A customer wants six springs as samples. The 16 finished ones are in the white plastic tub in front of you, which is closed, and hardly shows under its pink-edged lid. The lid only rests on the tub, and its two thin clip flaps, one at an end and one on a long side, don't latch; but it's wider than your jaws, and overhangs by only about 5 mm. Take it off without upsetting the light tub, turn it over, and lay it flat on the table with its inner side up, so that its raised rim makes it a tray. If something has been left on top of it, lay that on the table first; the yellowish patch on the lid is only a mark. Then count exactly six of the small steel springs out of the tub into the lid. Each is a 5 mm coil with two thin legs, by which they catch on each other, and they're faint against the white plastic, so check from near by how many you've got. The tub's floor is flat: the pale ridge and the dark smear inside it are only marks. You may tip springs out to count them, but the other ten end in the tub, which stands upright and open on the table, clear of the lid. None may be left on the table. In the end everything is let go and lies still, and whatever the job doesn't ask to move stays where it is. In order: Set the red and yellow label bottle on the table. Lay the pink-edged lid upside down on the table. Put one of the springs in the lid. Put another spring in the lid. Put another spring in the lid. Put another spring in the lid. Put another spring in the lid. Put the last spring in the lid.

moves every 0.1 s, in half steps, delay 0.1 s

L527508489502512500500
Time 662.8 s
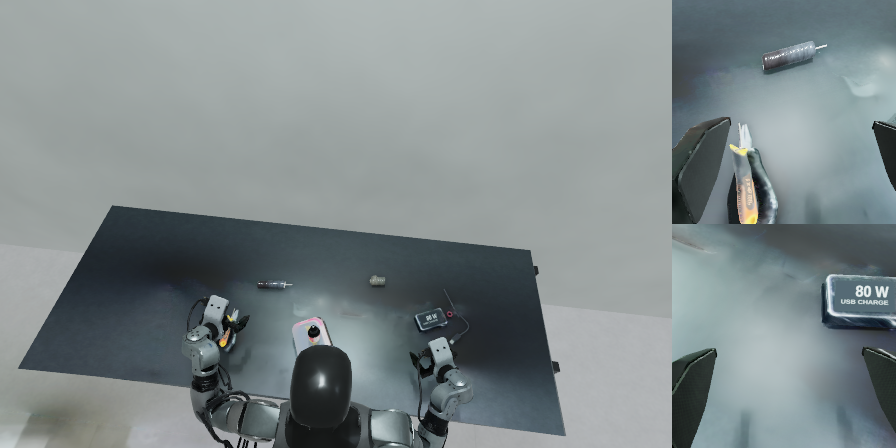C556 R569781331471562573594504535082e556767263 L431764351534561571592494461082e425758286

L554518479506522497500
L568518476508528497500
L572514475510530497500
L574514473512532499500
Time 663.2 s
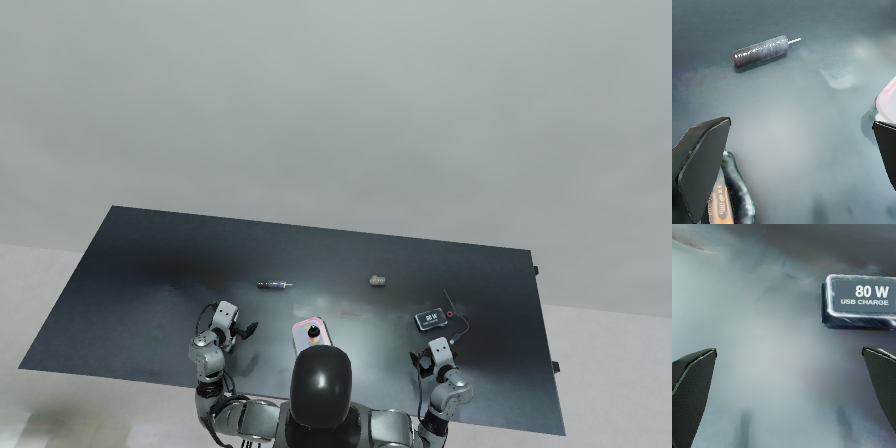C556 R569781331471562573594504535082e556767263 L439768348543559568587493451082e427762283

L570516473510532499500
L572514473510532499500
L576516473510532499500
L574516471510532497500
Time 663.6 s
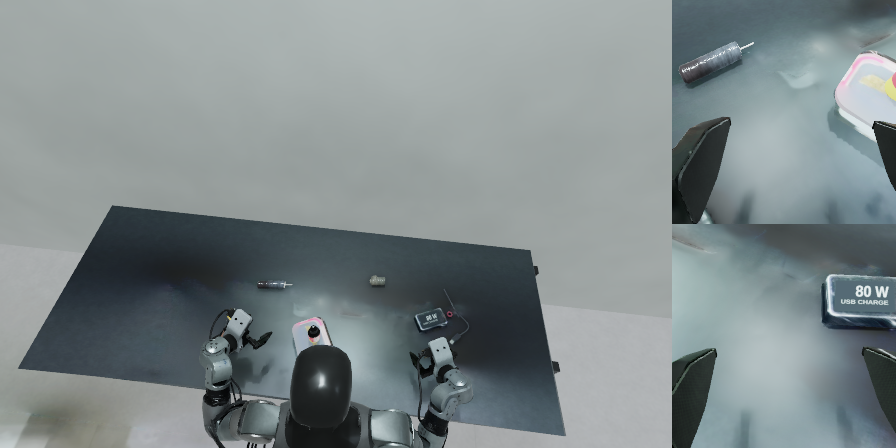C556 R569781331471562573594504535082e556767263 L453772343557555561576494435082e431766278

L574516471510532499500
L572518473510532499500
L570518473508530497500
L547510484506520499500
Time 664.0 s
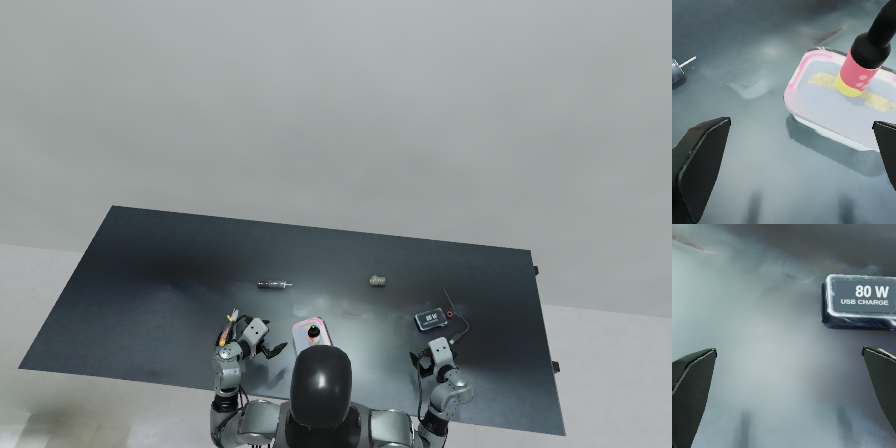C556 R569781331471562573594504535082e556767263 L465775338568551552563496422082e435769274

L539508484506516499500
L535508487506514499500
L535510485506514499500
L529508489504512500500
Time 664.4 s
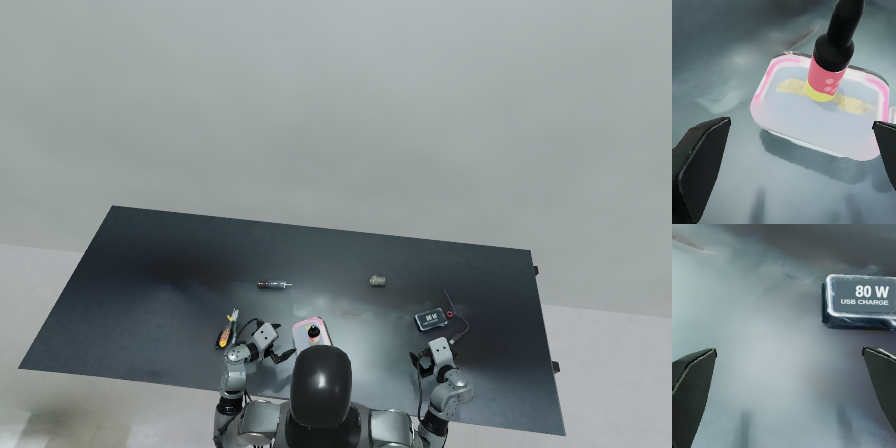C556 R569781331471562573594504535082e556767263 L471777336573549548556498417082e436770273

L525506490504510500500
L521506492504510500500
L519506492502508500500
L517506492502508500500
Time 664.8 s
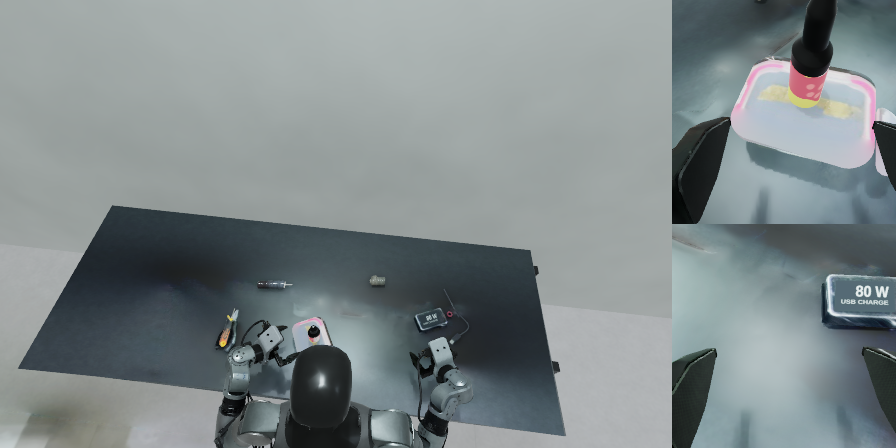C556 R569781331471562573594504535082e556767263 L474778334576548544551499414082e437771272

L517506492502506500500
L515506493
L510504495
L506502497e494496499
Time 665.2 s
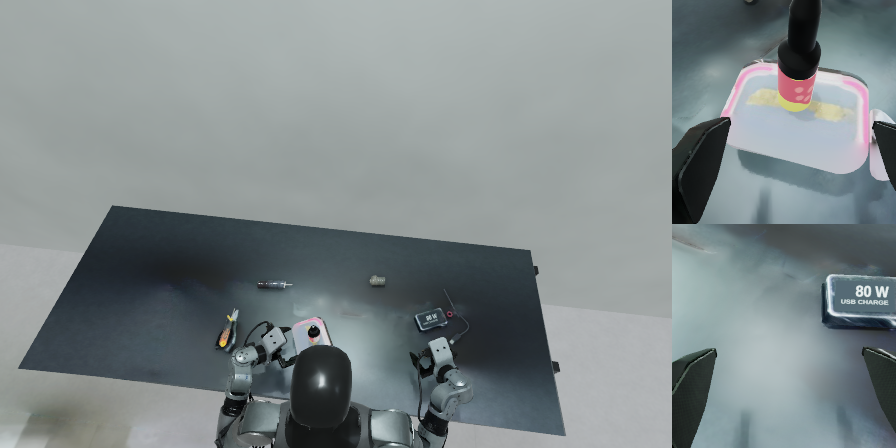C556 R569781331471562573594504535082e556767263 L476778333577547543549499413082e437771271

L504500498e492496499
L506498495
L506498495
L506498497
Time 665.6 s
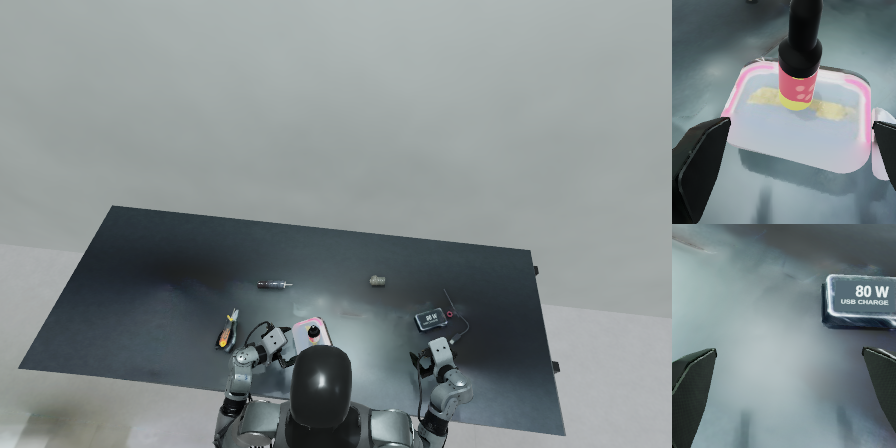C556 R568781331471562573594504535082e556767263 L476779334576548543549500413082e437770271

L504498498
L504498498
hold
hold
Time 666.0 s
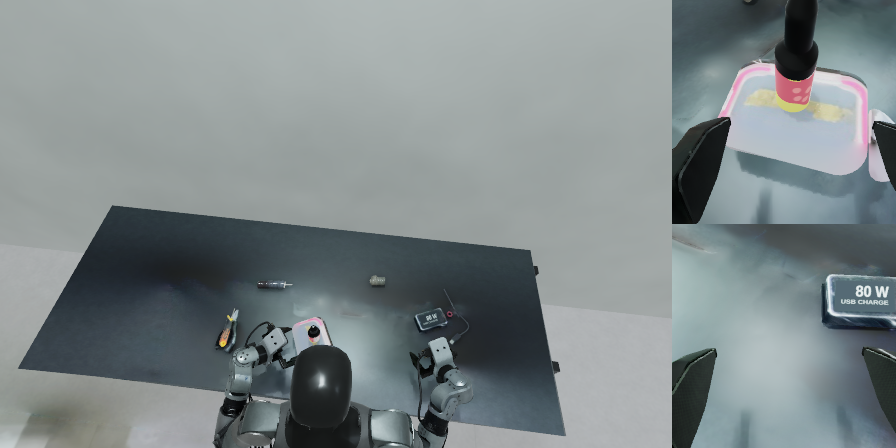C556 R568781331471562573594504535082e556767263 L477778333577547543549500413082e437770271

hold
hold
L521512512500502500493
L543522526500502500493
L554530537500500502490
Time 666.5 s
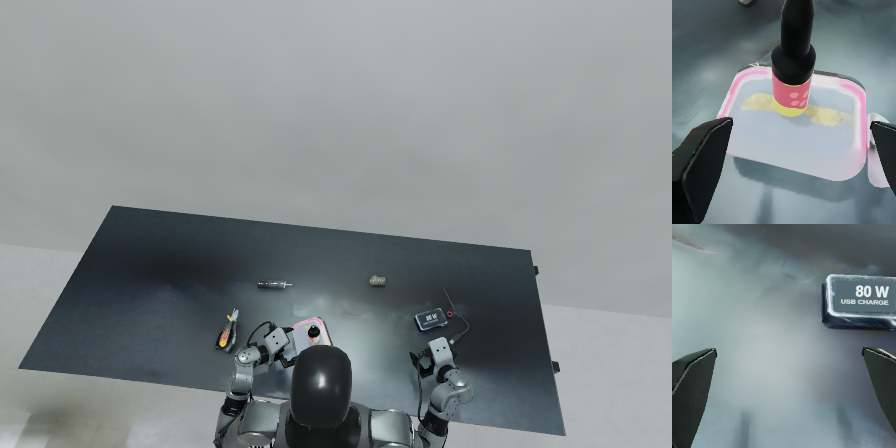C556 R568781331471562573594504535082e556767263 L480779335578546542548500412076e438771273

L554532535498500502493
L547530530498500502494
L540526524
L534518521
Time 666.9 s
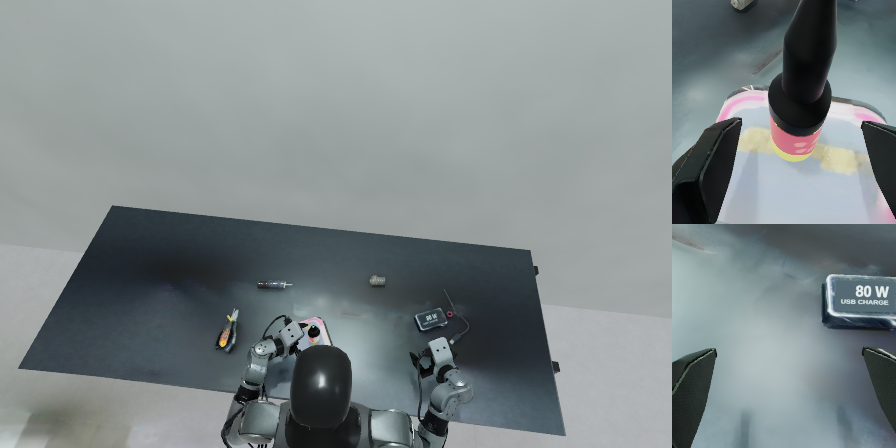C556 R568781331471562573594504535082e556767263 L488783340578546542547499412068e442773278

L530510519
L517506514
L507504507
L500502504
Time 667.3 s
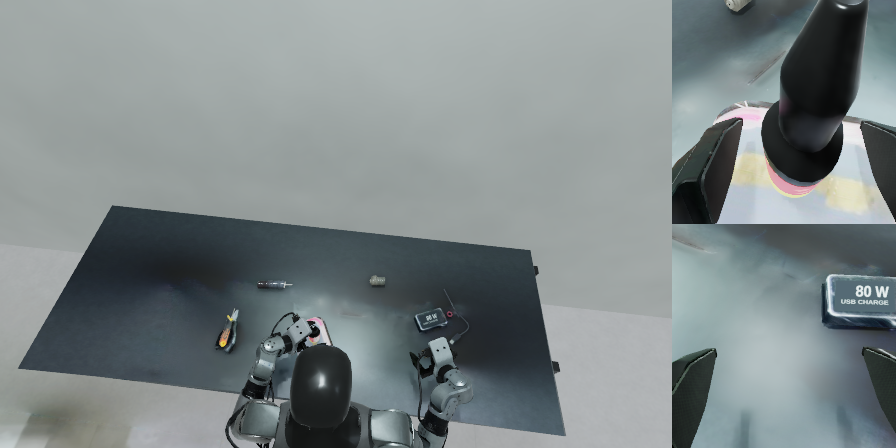C556 R568781331471562573594504535082e556767263 L493785342578547541547499412068e444774281

L500500504
L500500504500498502460
L500500504500498502460
L500498504502500502460
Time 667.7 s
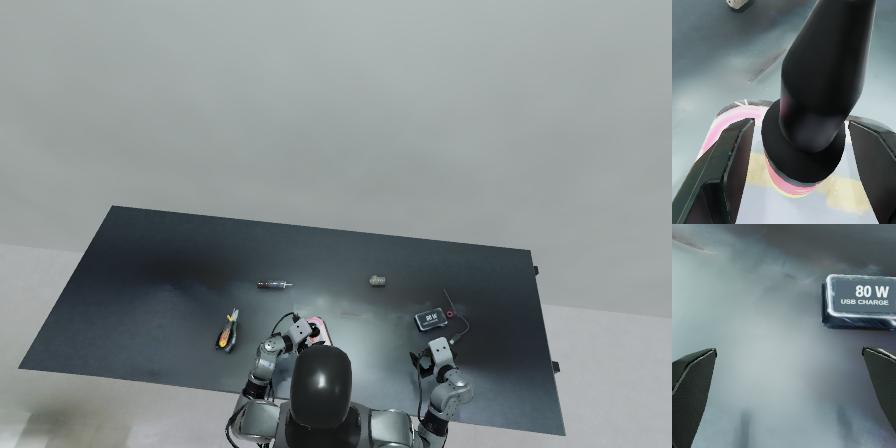C556 R568781331471562573594504535082e556767263 L493786342577548542548499412034e444774281

L502496502502500500466
L502496502502500500470
L502498502502500500470
L500498502502500500470
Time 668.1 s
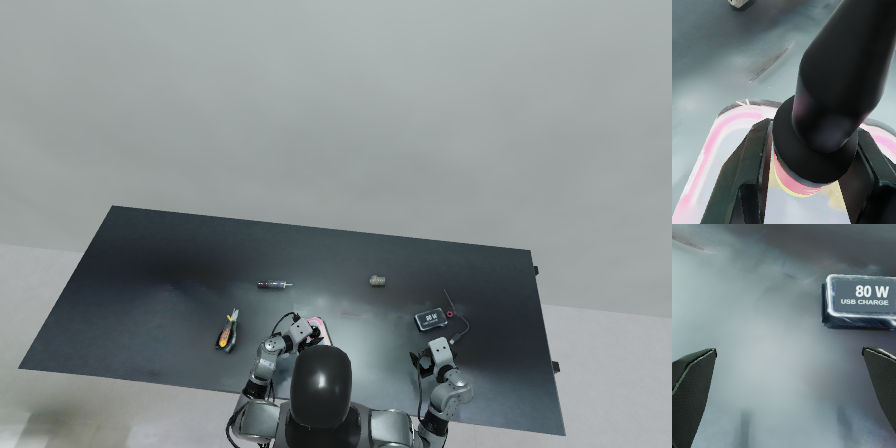C556 R568781331471562573594504535082e556767263 L493786342577548542548499412032e445774282

L500486500
L500474500
L500466500
L498466498
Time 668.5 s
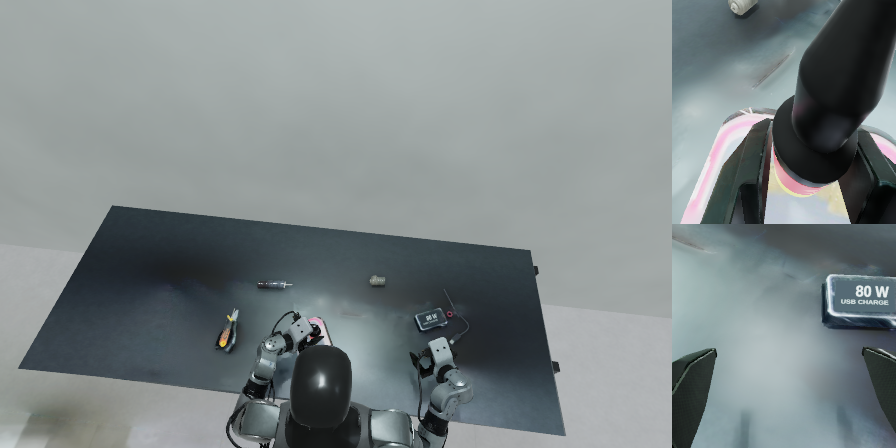C556 R568781331471562573594504535082e556767263 L493782343577547543548501412032e445774283

L498478496
L498490496
hold
hold
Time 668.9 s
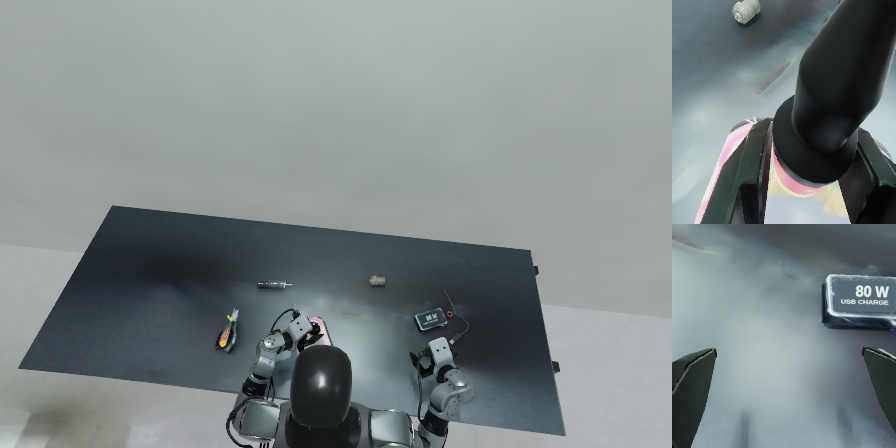C556 R568781331471562573594504535082e556767263 L493779343577548543549501413032e444773285

hold
L478500518498494498490
L453502539498488498490
L437504552498484500490
L433504555500484500490
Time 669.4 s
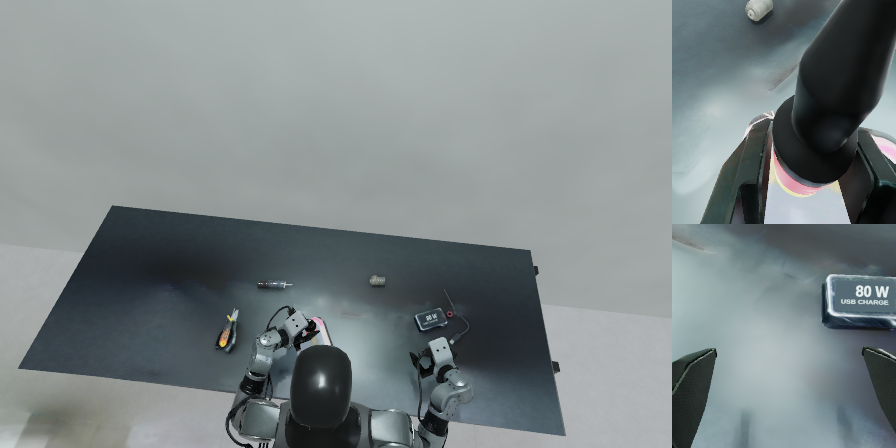C556 R568781331471562573594504535082e556767263 L488779347575548546552500415032e443773286

L433504555500482500490
L433504555500482498490
L431506555500482498490
L431510555500482498490
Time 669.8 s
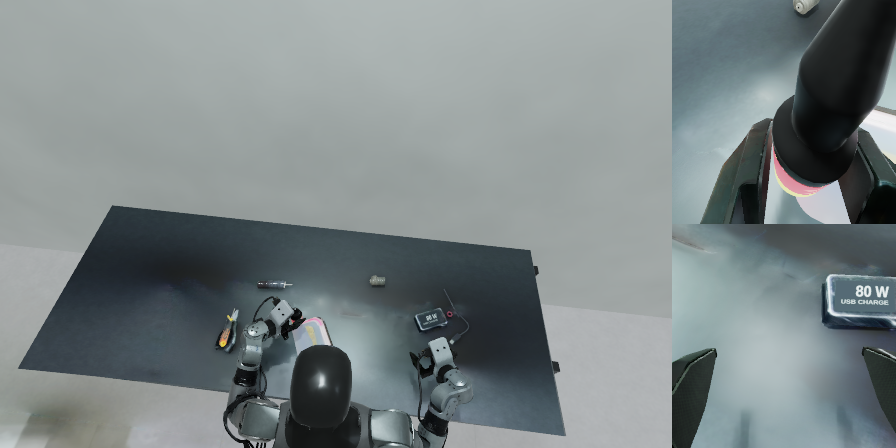C556 R568781331471562573594504535082e556767263 L475780357569548554561500421032e441770289

L436510548500484500490
L442524544500486500490
L442538544500488500490
L459532530500492500490
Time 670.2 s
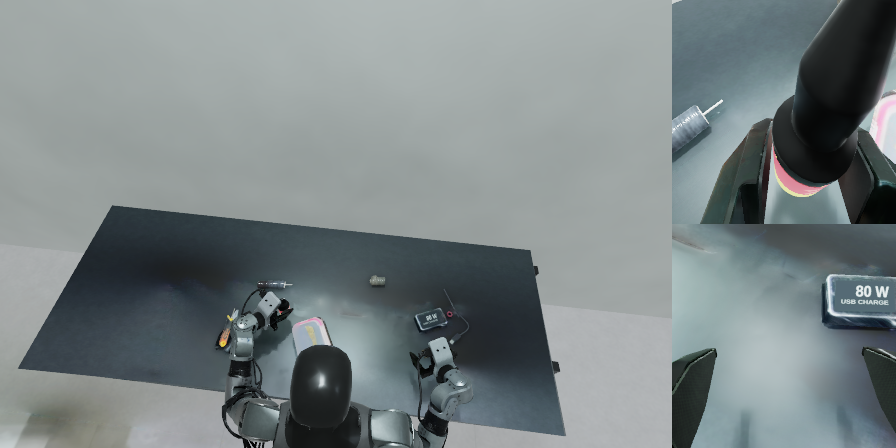C556 R568781331471562573594504535082e556767263 L466784365565547559568499426032e440769292

L466544523
L472558521
L477550516
L485548509
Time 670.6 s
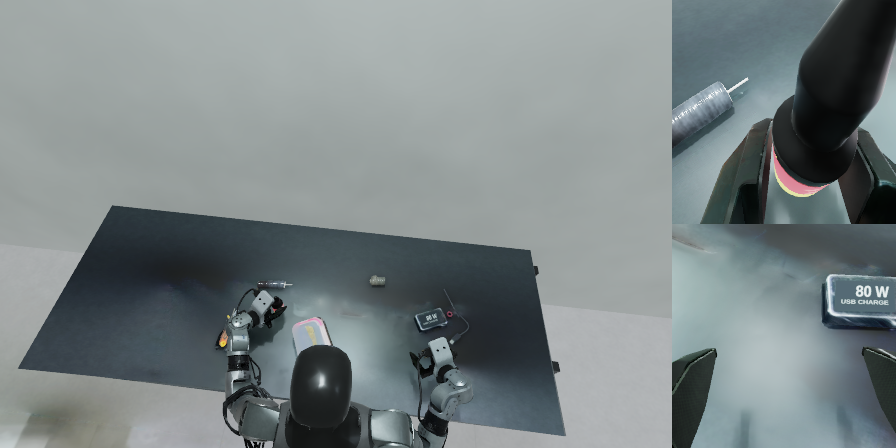C556 R568781331471562573594504535082e556767263 L461792369564547561569499428032e440768295

L489546509
L493542507
L494534503
L498518500
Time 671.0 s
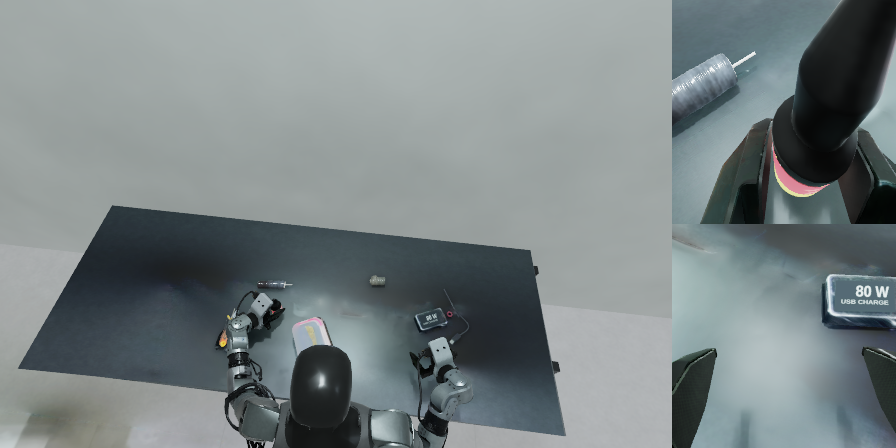C556 R568781331471562573594504535082e556767263 L459799369564547560569499428032e441768297

L498508502
L500502502500500502532
L500500504500500502532
L500500504500500500526
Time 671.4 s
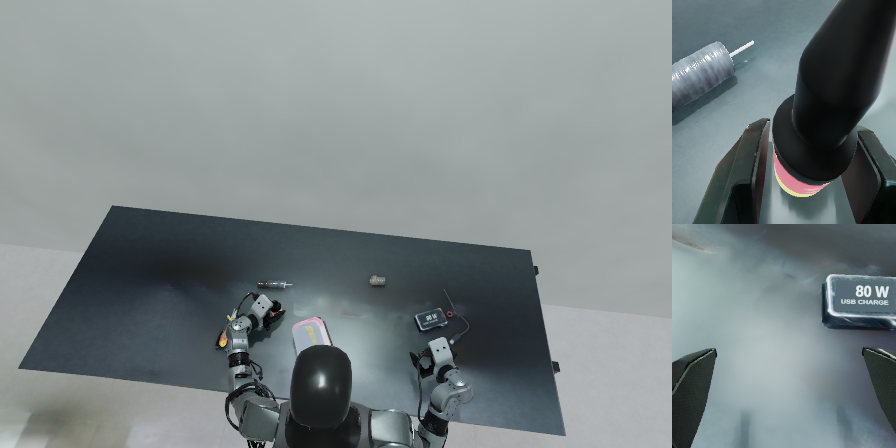C556 R568781331471562573594504535082e556767263 L459800369564547560569499428056e442768297

L500500502500500500507
hold
hold
hold
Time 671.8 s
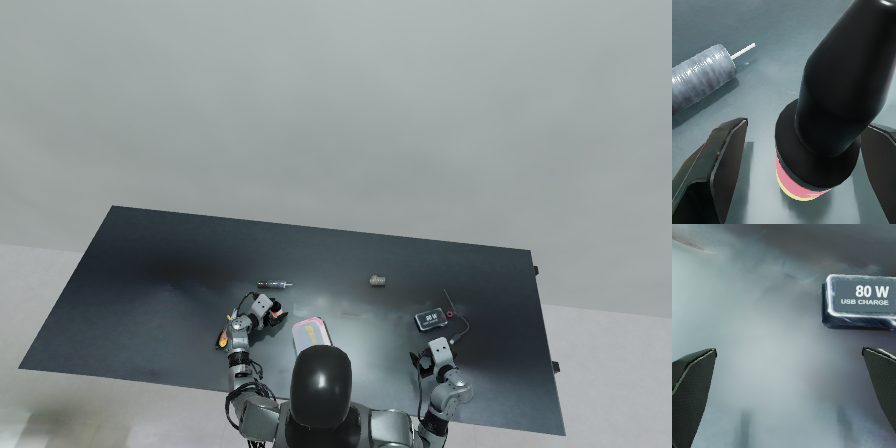C556 R568781331471562573594504535082e556767263 L459800370564547561569499428062e441768296

L480486482
L460474464
L450456455
L452440460
L459426466504498498510
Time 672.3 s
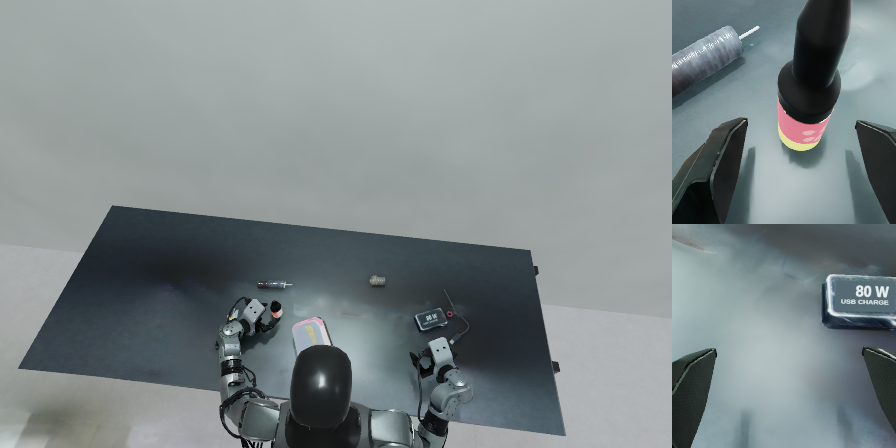C556 R568781331471562573594504535082e556767263 L451796362563549560569500427062e437767290

L465418467502498496510
L469404473502500496516
L472400475502500496511
L482432484502498496506
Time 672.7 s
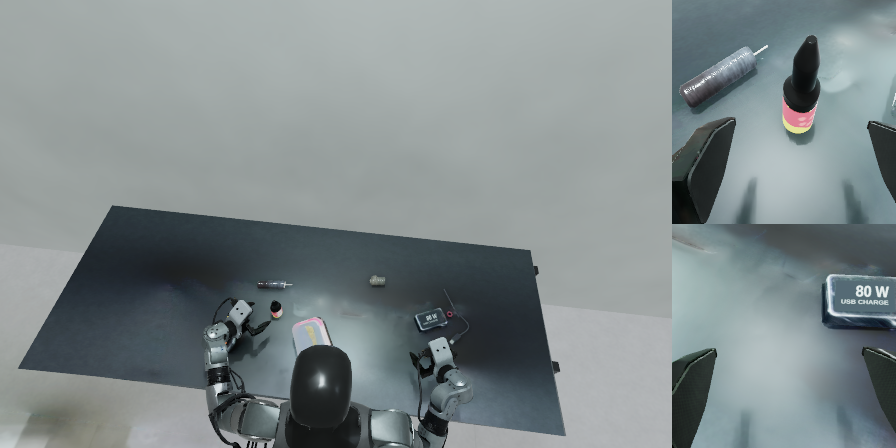C556 R568781331471562573594504535082e556767263 L445781358563549560569501427081e431765286

L491468491
L496492496
L496496496
L496496496
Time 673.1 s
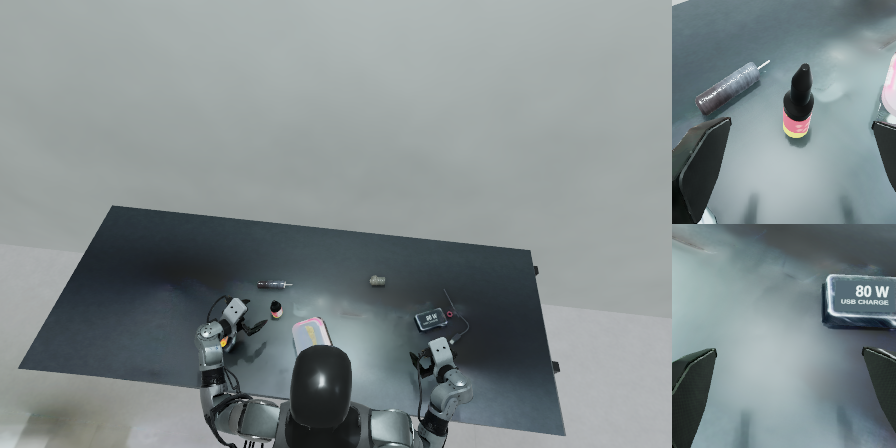C556 R568781331471562573594504535082e556767263 L445777357563548561569501428081e429763285

L496498498
hold
hold
hold
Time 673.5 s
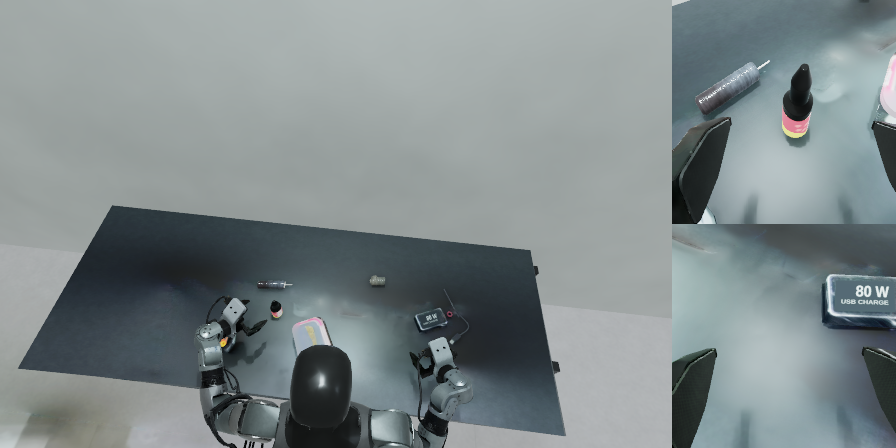C556 R568781331471562573594504535082e556767263 L444777356563547561570500428081e429763285

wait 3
L502500500e498498500
L506500497497500494500e498498498
L512500495493500489500e496496498
L517504492488500481500e496496496
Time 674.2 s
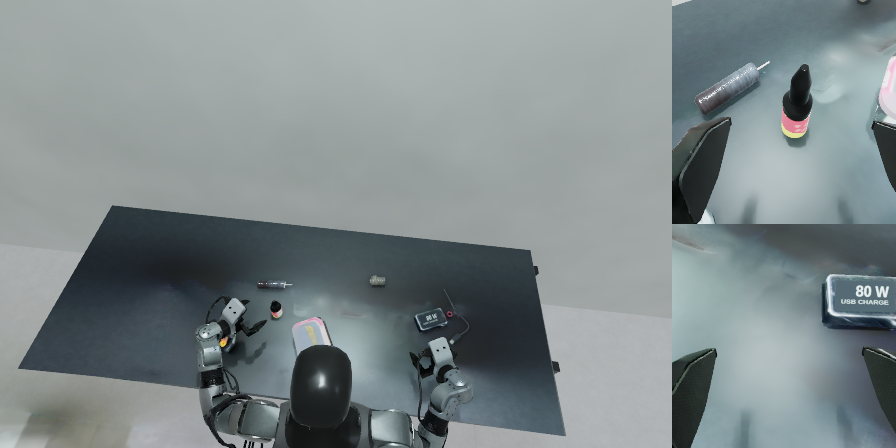C556 R568781331471562573594504535082e556767263 L445776356565546561569497428081e429763285

L521508490484498475500e493494495
L527510485479496470500e493494493
L532510481475496466500e491492493
L536510477471498465500e491492493
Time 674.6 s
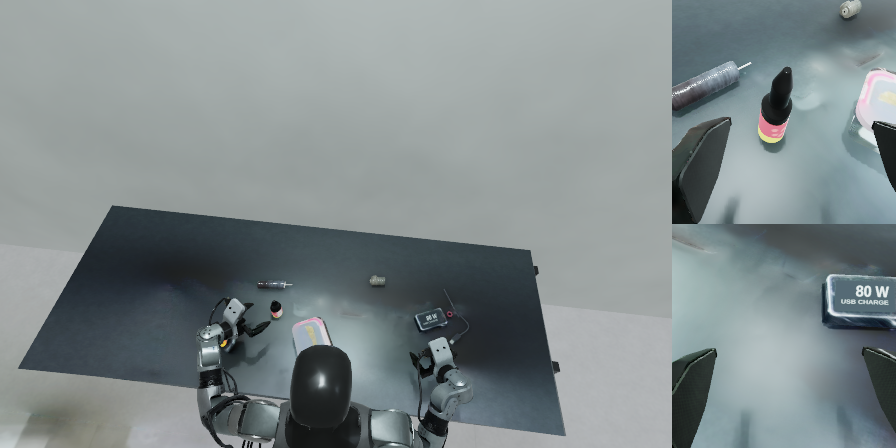C556 R568781331471562573594504535082e556767263 L449778354570542557569479431082e427762284

L540510472466498463500e489490493
L539512468460498462500e489490493
L541514462458500462500e489490493
L540512458456500462500e491490493
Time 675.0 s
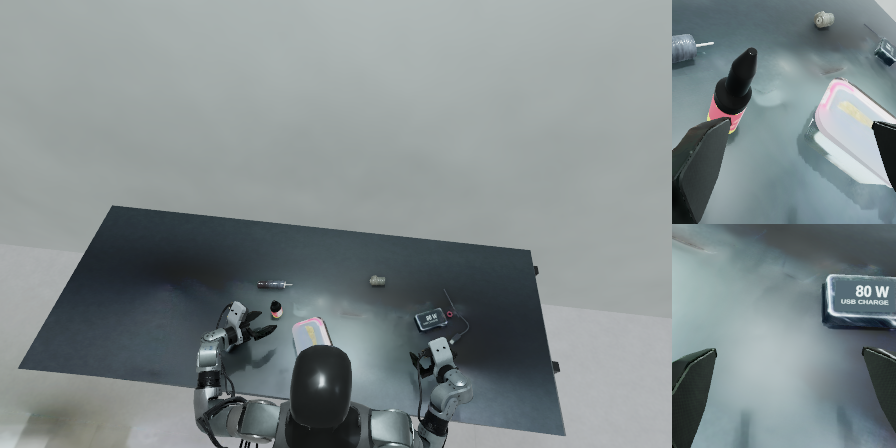C556 R568781331471562573594504535082e556767263 L455779349578537550562451439082e426760282

L542510454454502464500e491490491
L540506454455502466500e491488493
L538504452455504468500e491490493
L534502453457504470500e493490493
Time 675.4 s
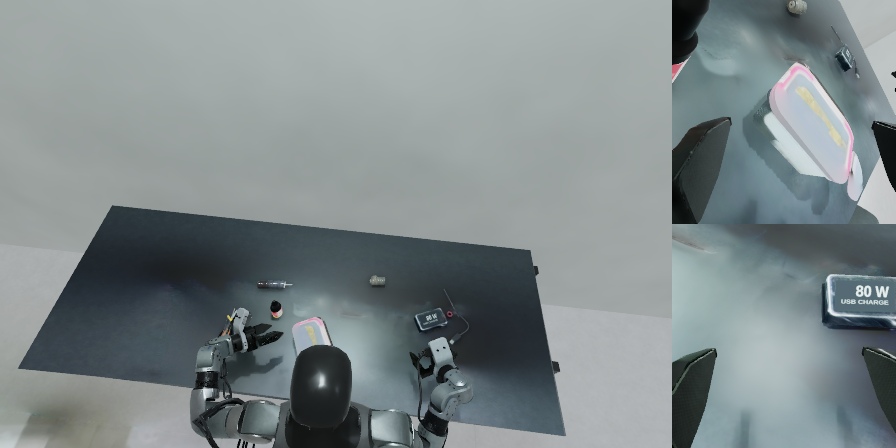C556 R568781331471562573594504535082e556767263 L461781341586532540549426454082e424758281

L532498455461506473500e493492495
L526496459466506477500e493492495
L523496464472504481500e495494494
L515496472477504486500e495496494
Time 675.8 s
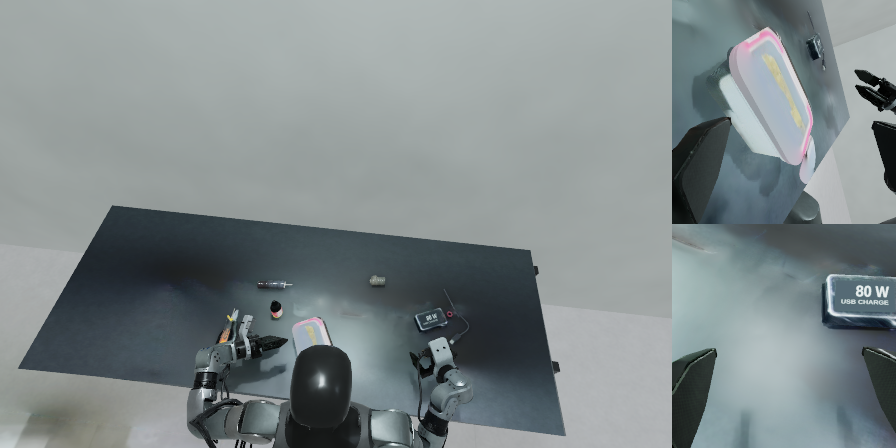C556 R568781331471562573594504535082e556767263 L466780335591527532537412469082e423756280

L510496481485502491500e498498496
L505498489491502495500e500498500
L502500496
hold
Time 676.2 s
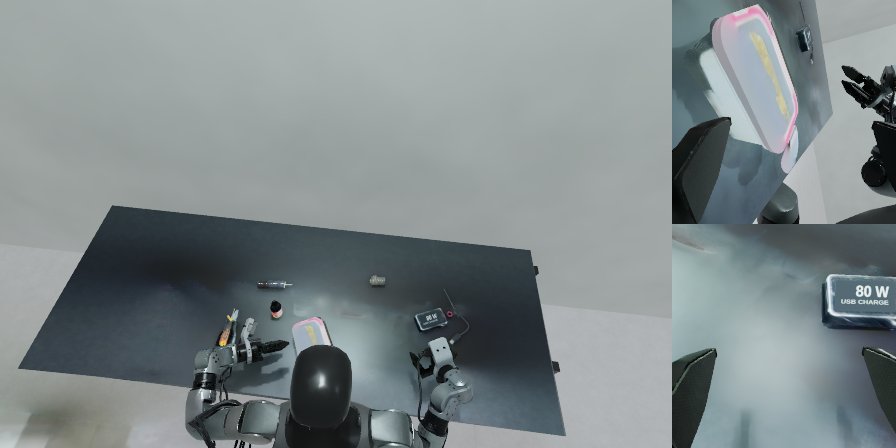C556 R568781331471562573594504535082e556767263 L467780332592526529534409474082e423756280

hold
hold
hold
L504518502487498493460
L507536505475496486460
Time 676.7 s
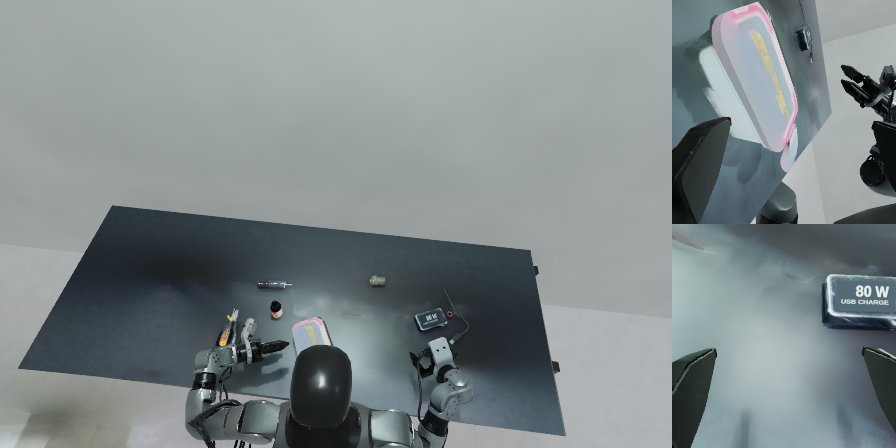C556 R568781331471562573594504535082e556767263 L467780332592525529532408476068e423757281

L509552505464494483461
L506560503460494486480
L510554501465496489492
L512548501469498491500
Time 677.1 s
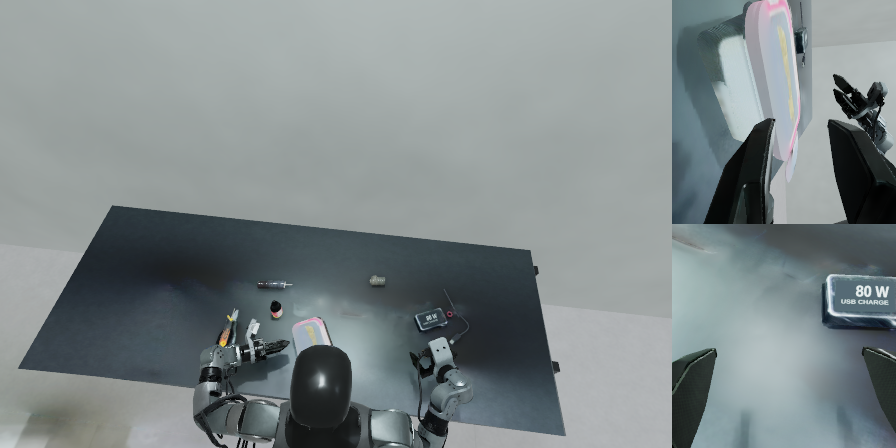C556 R568781331471562573594504535082e556767263 L469788334594520528522403496029e426759285

L520536500479498494500
L524528500486500497500
L526516502492500501500
L529508505
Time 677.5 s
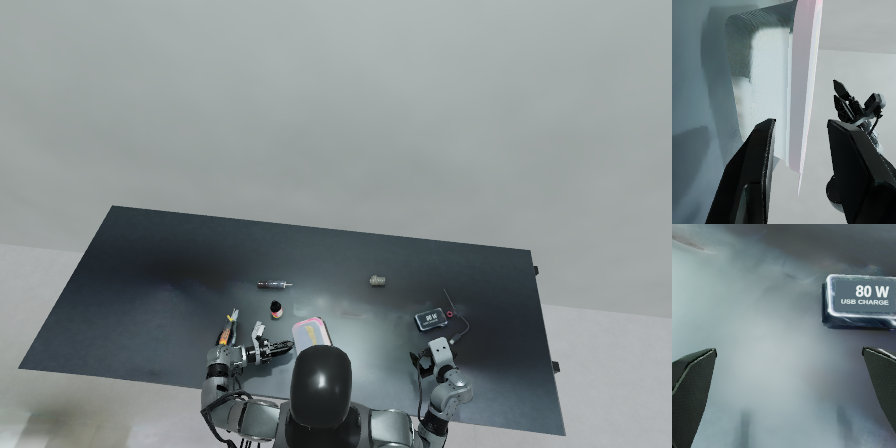C556 R568781331471562573594504535082e556767263 L473793335594520526520402505029e429762288

L520502504
L512498503
L506496501
L504496502e496494502
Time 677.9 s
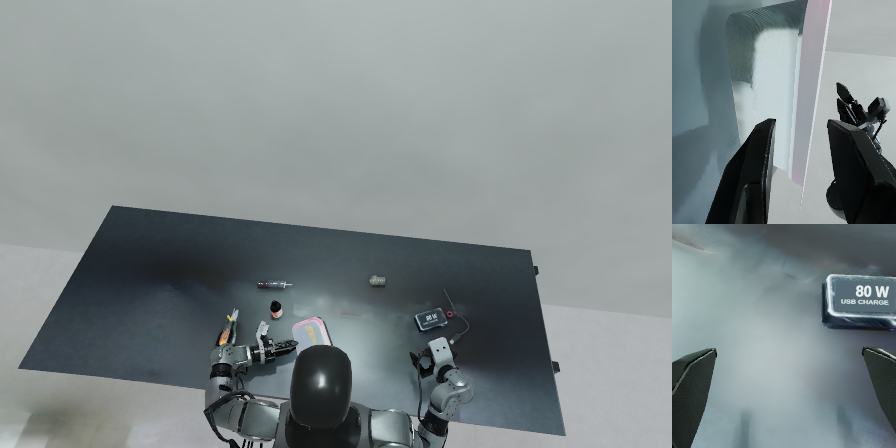C556 R568781331471562573594504535082e556767263 L475793335594521527520402507029e430763288

L504498500502502500472e494494503
L504500500502502500472
L504500500502500498485
L502498502502500500492
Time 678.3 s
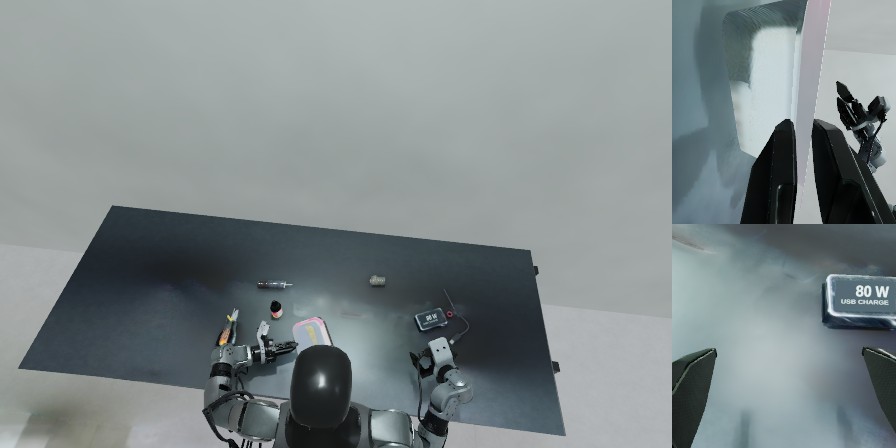C556 R568781331471562573594504535082e556767263 L475793335594520526519402506010e430762289

L502500500500500500492
L500500500500500500492
L500482500
L500466500
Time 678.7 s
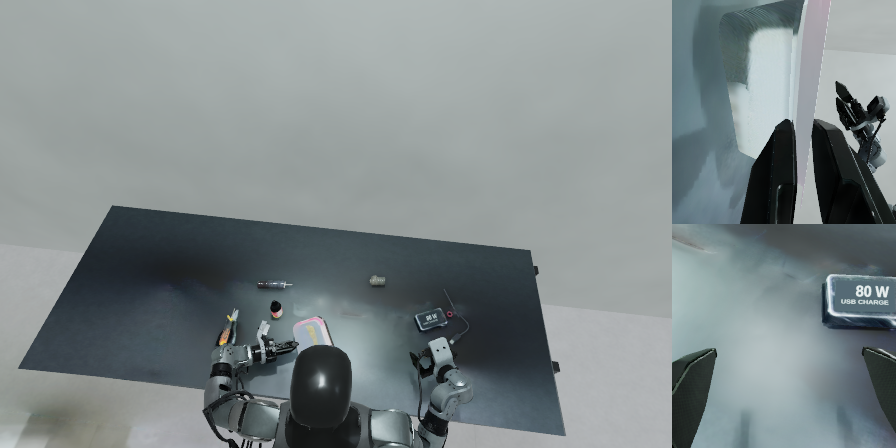C556 R568781331471562573594504535082e556767263 L476793335594521526520402506010e429762288

L500448500
L500444500
L500460502
L498478502
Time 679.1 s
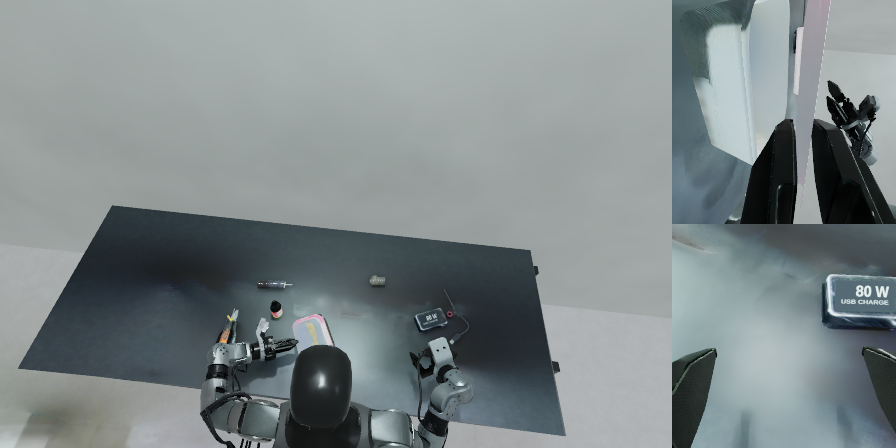C556 R568781331471562573594504535082e556767263 L476786335594521526520402506010e428761287

L498494500
L498496500
hold
hold
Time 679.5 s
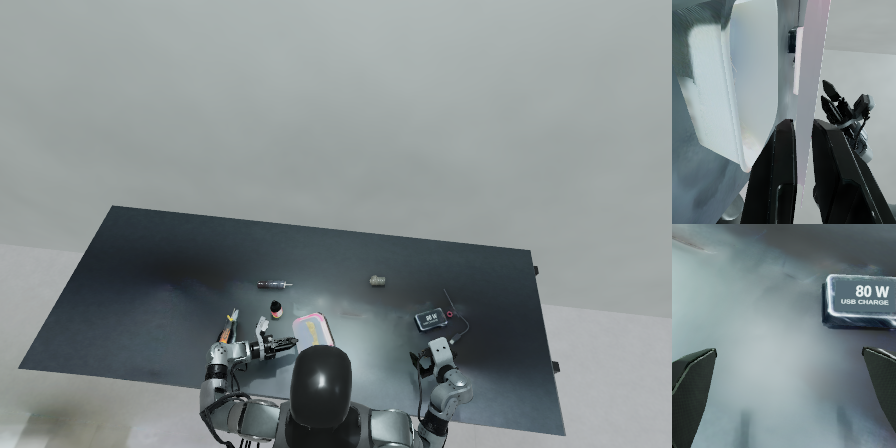C556 R568781331471562573594504535082e556767263 L476784336594520526519402505010e428761287

hold
hold
hold
L484490496507490507492
L467480491515478515492
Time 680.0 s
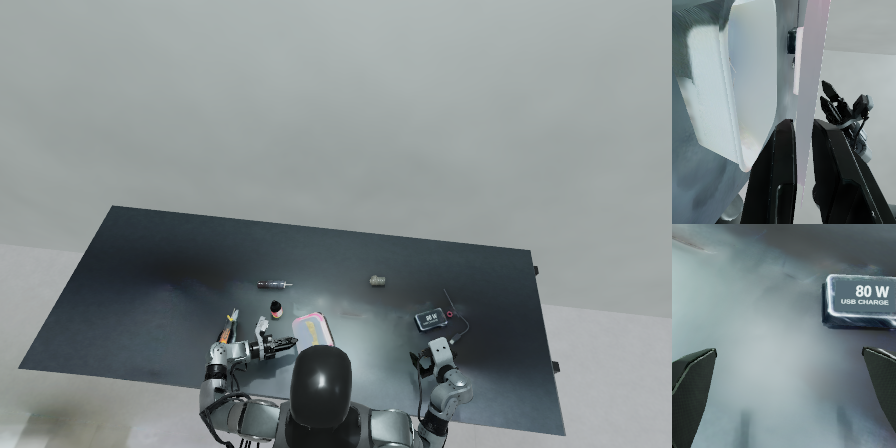C556 R568781331471562573594504535082e556767263 L475784335594522527521402506010e428762284

L459466490524470518492
L457456496530468515492
L451452497532468519492
L451458493528468521492
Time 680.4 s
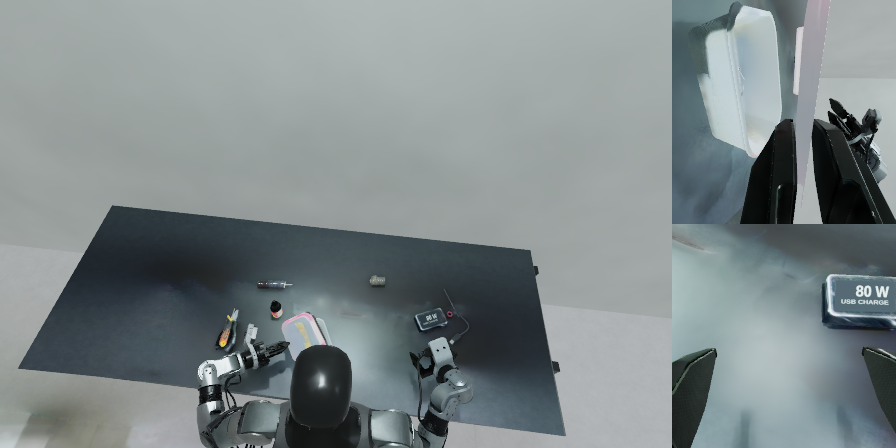C556 R568781331471562573594504535082e556767263 L467780332585526547530405497010e429764271

L455458492526468520492
L455456494526468518492
L455454494528468517492
L455454492528468515492
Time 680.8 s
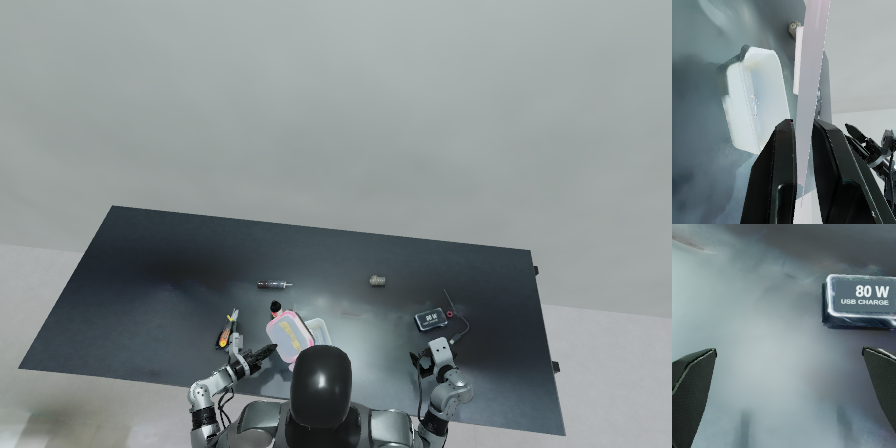C556 R568781331471562573594504535082e556767263 L459774330571527565543410490010e431763259

L453458490528466517492
L451466489526466520492
L465480493543488552492
L480492498560508585492e533514487
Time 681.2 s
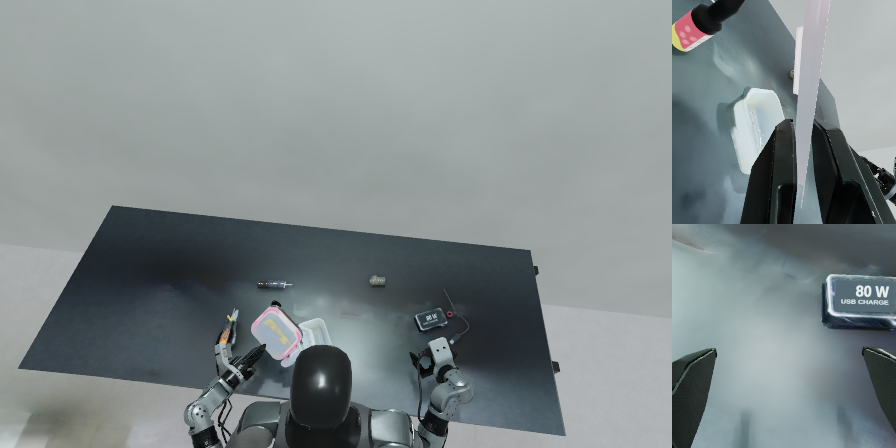C556 R568781331471562573594504535082e556767263 L452766328556520580556419481010e437763251

L488508499566520608492
L490512499569522614492
L498510498571526614492
L502510498571528616492
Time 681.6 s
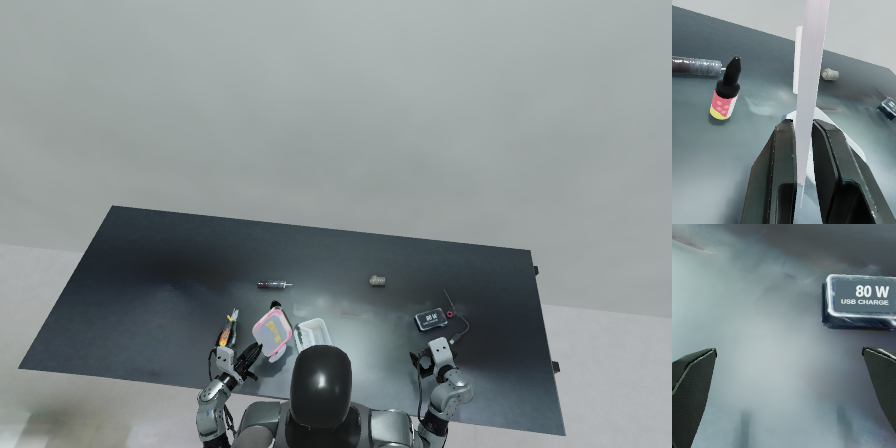C556 R568781331471562573594504535082e556767263 L450765328553519583585480450010e442765249

L504508496571528616492
L504512496569528616492
L506512495569528614492
L506514495569530614492
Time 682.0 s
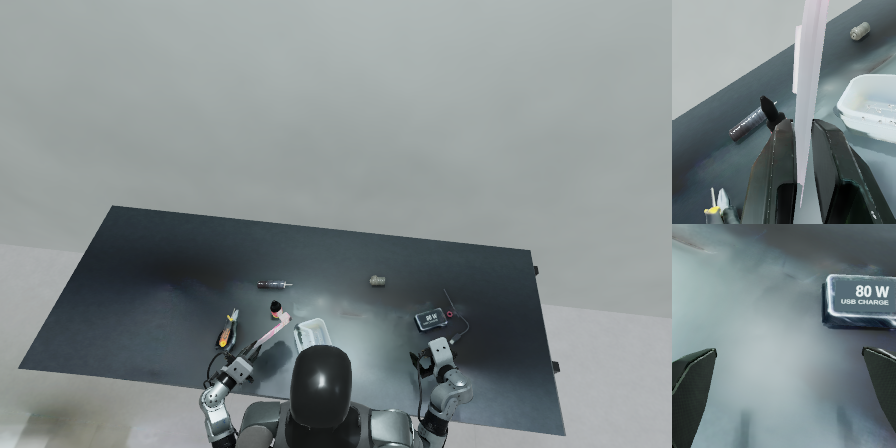C556 R568781331471562573594504535082e556767263 L451765328553518583563558448010e446767249

L497536486547522590492
L488558477526512568492
L481568472513504551492
L481570472510504547492
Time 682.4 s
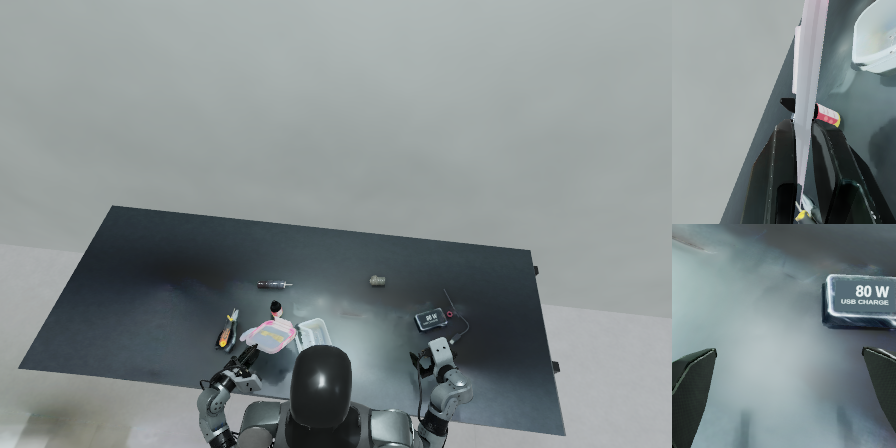C556 R568781331471562573594504535082e556767263 L449771326551523583523589461010e447769252

L479570472510504545492
L481572472510504545492
L481572470508504545492
L481574468506504546492e512512519
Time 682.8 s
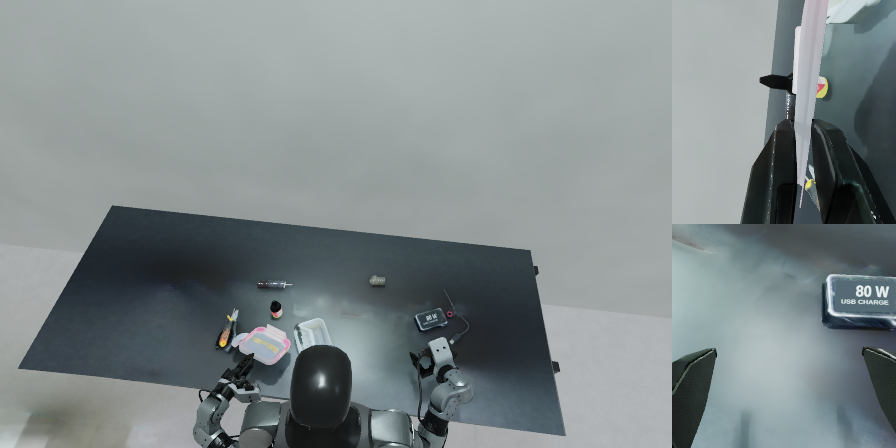C556 R568781331471562573594504535082e556767263 L445781322545528585498595470010e449771254

L487572469495504533492e502502502
L493576469482504520492
L498570474477502510492
L498566478478502506492
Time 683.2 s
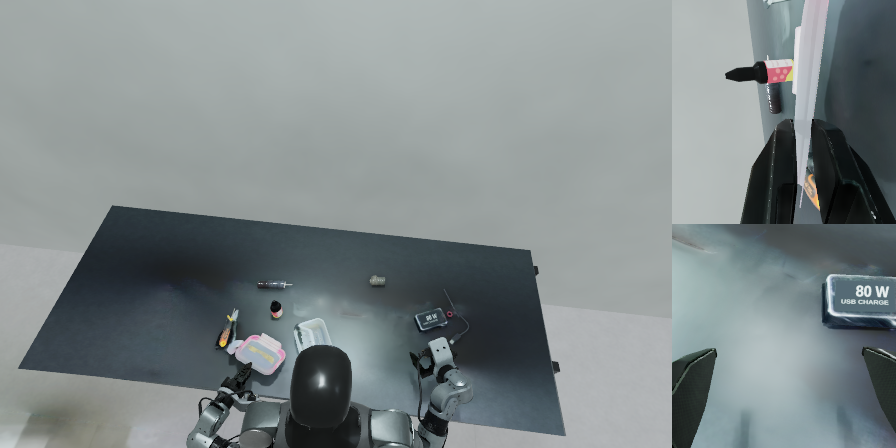C556 R568781331471562573594504535082e556767263 L442791319540537584482593468010e450772256

L500556482482502504492
L500556480482502504491
L502540484488502501492
L502534484486502501492
